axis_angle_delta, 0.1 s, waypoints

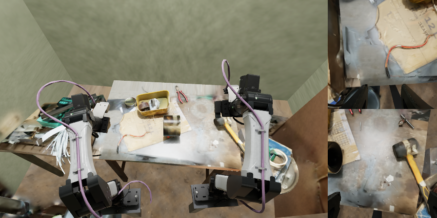R 275 -277 311, 48 0 -88, -2 -100 -1, 90. L 280 271 231, 42 -11 -90, -21 -98 2, 34. Camera -132 20 933, 57 -3 -82, -6 -100 0

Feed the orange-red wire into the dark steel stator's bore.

left position: 0.6 -0.5 -4.2; rotation: -0.02 -0.33 -0.94 8.0; gripper: 3.4
